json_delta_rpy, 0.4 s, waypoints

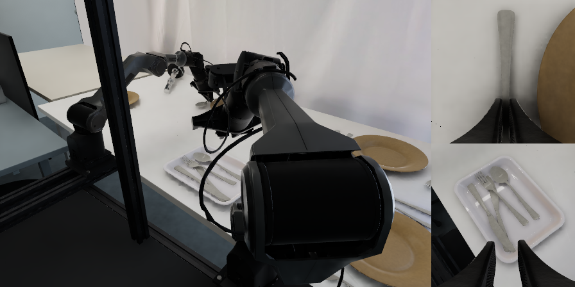R 113 -129 222, 38 55 -74, 82 -57 1, 20. L 613 391 24, 48 -1 -88, 0 -100 1, 6. Camera -320 -487 510, 65 58 -49, 67 -74 0

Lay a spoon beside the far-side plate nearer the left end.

{"right": {"position": {"x": 0.2, "y": -0.1, "z": 0.1}}, "left": {"position": {"x": 1.7, "y": 1.9, "z": -3.2}, "rotation": {"roll": 0.1, "pitch": -0.4, "yaw": 0.3}, "grip": 0.20}}
